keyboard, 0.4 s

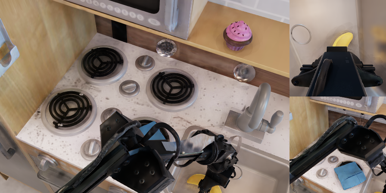R 145 729 272, -1 100 -3, -57 -3 -82, 24. Camera 688, 0 82 57, 100 0 0

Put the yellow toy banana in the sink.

> d1 f2 w1 z19
